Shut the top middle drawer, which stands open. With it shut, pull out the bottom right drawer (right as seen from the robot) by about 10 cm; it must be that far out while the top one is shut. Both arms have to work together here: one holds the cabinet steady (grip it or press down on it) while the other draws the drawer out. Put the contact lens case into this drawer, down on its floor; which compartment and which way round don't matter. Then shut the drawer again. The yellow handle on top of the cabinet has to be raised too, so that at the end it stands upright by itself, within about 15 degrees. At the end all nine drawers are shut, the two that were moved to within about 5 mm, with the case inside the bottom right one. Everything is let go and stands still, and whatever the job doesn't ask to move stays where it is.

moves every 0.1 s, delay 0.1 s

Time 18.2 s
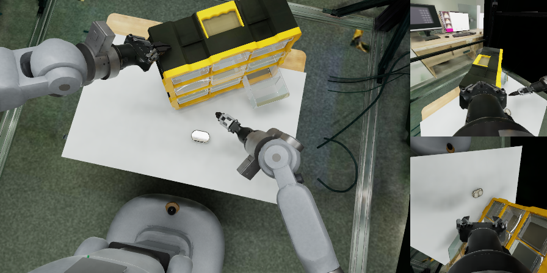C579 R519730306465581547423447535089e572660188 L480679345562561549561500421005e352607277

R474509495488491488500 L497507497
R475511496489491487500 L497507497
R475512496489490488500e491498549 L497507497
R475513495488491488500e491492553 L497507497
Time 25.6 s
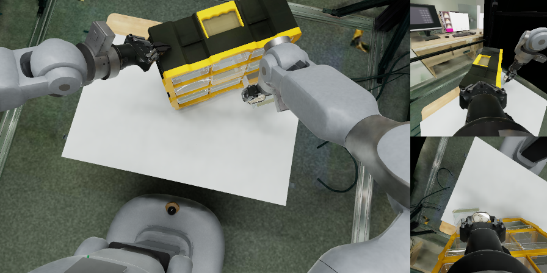C579 R547724327495600508405498470066e572594253 L480679345562561549561500421005e352607277

R516501513501497499490 L497507497
R513502510500497500490e486490511 L497507497
R512501509501498500490e484487513 L497507497
R514499508 L497507497
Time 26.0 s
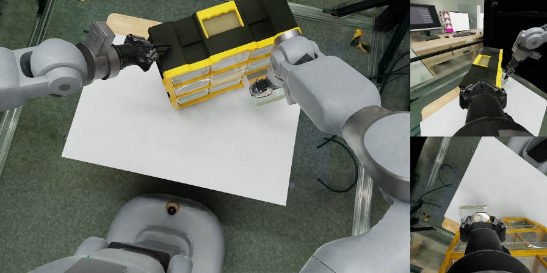C579 R551725332494599509406498466066e568592256 L480679345562561549561500421005e352607277

R511499506500499499490 L497507497
R508500505500498499490e488493508 L497507497
R506501505e486491510 L497507497
R508500505500498499490 L497507497
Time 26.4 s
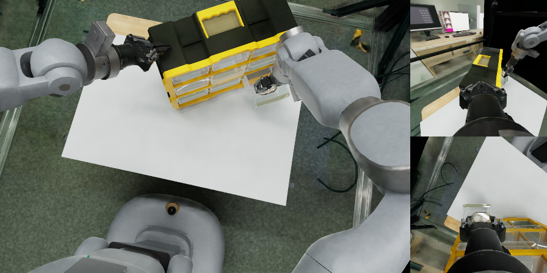C579 R554725333495599509407498464066e565590259 L480679345562561549561500421005e352607277

R508499506 L497507497
R506500504 L497507497
R502501501e492494505 L497507497
Re493494504 L497507497
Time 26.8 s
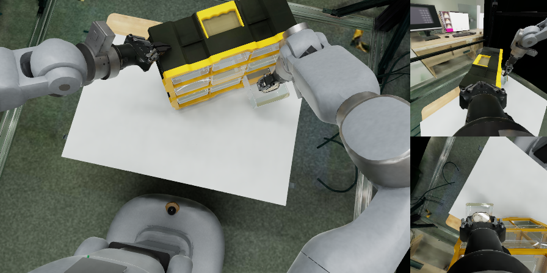C579 R555725335494599510407498464066e562589261 L480679345562561549561500421005e352607277

R503499500 L497507497
R502499501 L497507497
L497507497
L497507497
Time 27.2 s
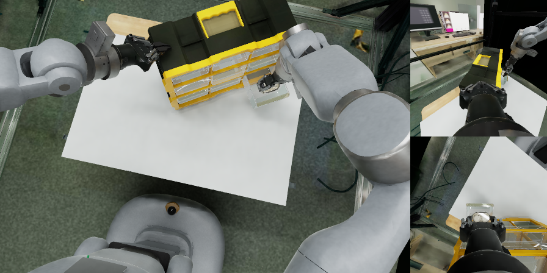C579 R556725335495599510407499463066e561589261 L480679345562561549561500421005e352607277

L497507497
L497507497
R503512498 L497507497
R506524495 L497507497
R505531493 L497507497
R502527496 L497507497
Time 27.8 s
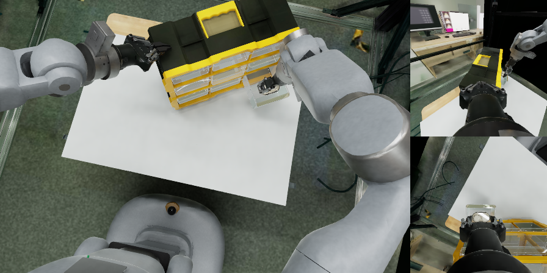C579 R557732334495599510407498464066e560593262 L480679345562561549561500421005e352607277

R500521500 L497507497
R500512501e491506505 L497507497
R500510500e492504505 L497507497
R502510500 L497507497
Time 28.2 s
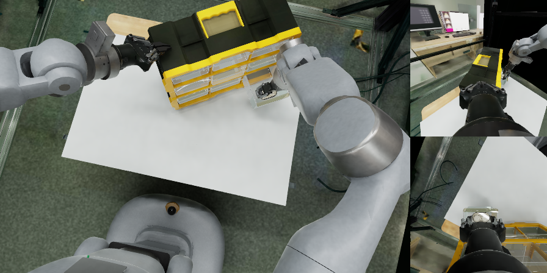C579 R557738334495599510407499463066e558599263 L480679345562561549561500421005e352607277

R501511500 L497507497
R500510499 L497507497
R500508500 L497507497
R500507500 L497507497
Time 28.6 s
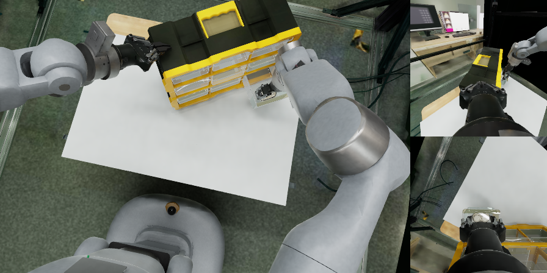C579 R558742334495599510407499464066e557602264 L480679345562561549561500421005e352607277

R500507500 L497507497
R500508500 L497507497
R500506500 L497507497
R500503499 L497507497
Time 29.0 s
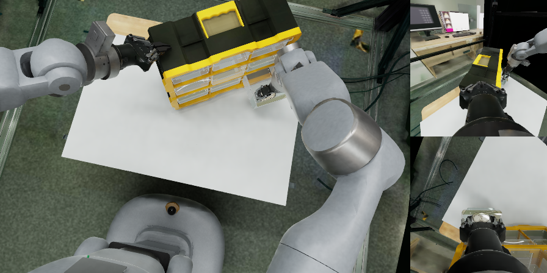C579 R558744334495599509407499464066e556604264 L480679345562561549561500421005e352607277

L497507497
L497507497
L497507497
L497507497
L497507497
L497507497
L497507497
R500500500501500500514 L497507497
R500500500501500500509 L497507497
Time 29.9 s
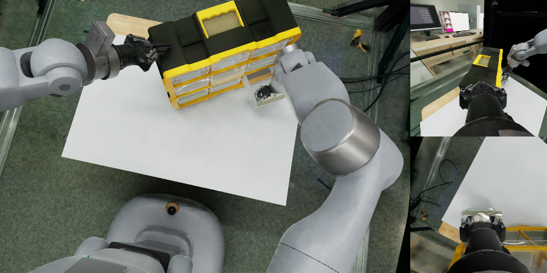C579 R557745334495599510407499463067e556604264 L480679345562561549561500421005e352607277

R500499500500500500505 L497507497
L497507497
L497507497
L497507497
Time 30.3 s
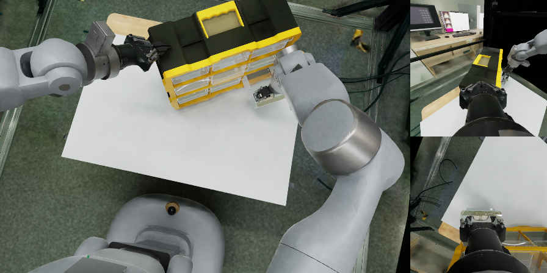C579 R557745333495599510407499463071e557601264 L480679345562561549561500421005e352607277

R500484501 L497507497
R500469501 L497507497
R500454499 L497507497
R499449494501500501500 L497507497
R503467481506500503500 L497507497
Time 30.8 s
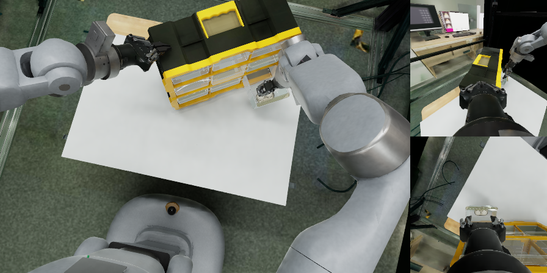C579 R558728334495599512407500463072e562591260 L480679345562561549561500421005e352607277

R507488468510500504500 L497507497
R507501456508500505500 L497507497
R504511461511499506500 L497507497
R504518468515499507500 L497507497
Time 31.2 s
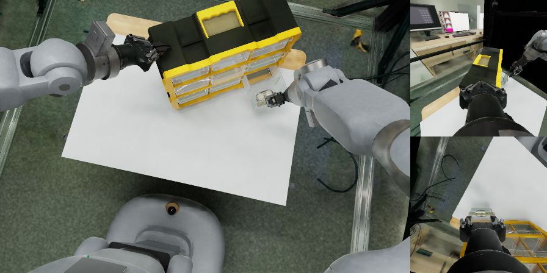C579 R562724324489595530407502462072e575582249 L480679345562561549561500421005e352607277

R502517473507500505500 L497507497
R498524486505501504500 L497507497
R494529504511500504500 L497507497
R498538496510500504500 L497507497
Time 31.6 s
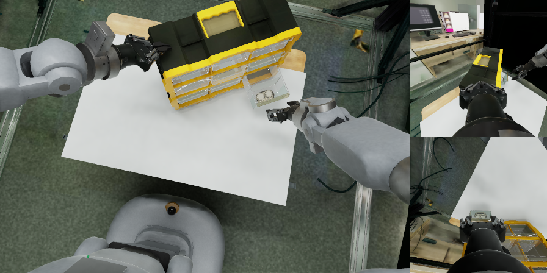C579 R563733319483588544407501463072e581588243 L480679345562561549561500421005e352607277

R495528507506500503500 L497507497
R490516525504501502500 L497507497
R489505525503500501500 L497507497
R489503523 L497507497
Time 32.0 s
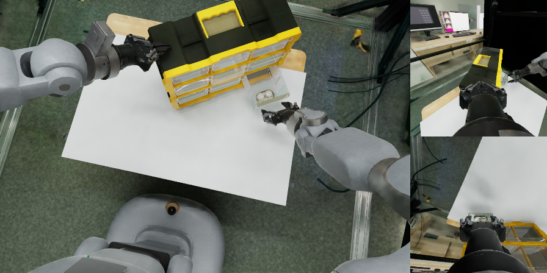C579 R560741325481584550407501463072e580598245 L480679345562561549561500421005e352607277

R489502527 L497507497
R489500523e493509507 L497507497
R490499522e494509506 L497507497
R491501521 L497507497
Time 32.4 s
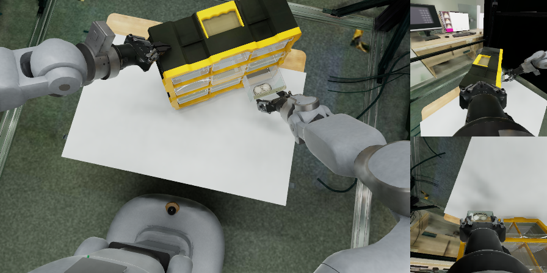C579 R557742333481585549407501463072e576601249 L480679345562561549561500421005e352607277

R489500523 L497507497
R492499515 L497507497
R494500511 L497507497
R494501510 L497507497
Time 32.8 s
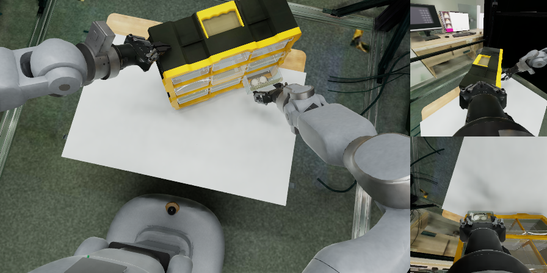C579 R555741340481585550407501463072e573604252 L480679345562561549561500421005e352607277

R493501511 L497507497
R494501509 L497507497
R495500507 L497507497
R495500506 L497507497
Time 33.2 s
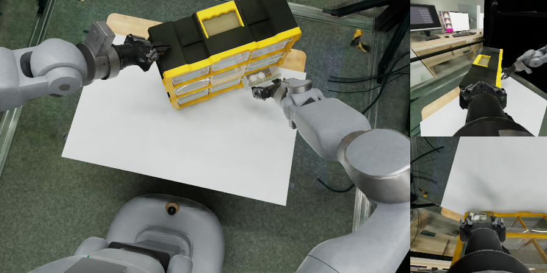C579 R554741344481585550407501463072e571605254 L480679345562561549561500421005e352607277

R495501506 L497507497
R495501506 L497507497
R496501505 L497507497
R496500503 L497507497
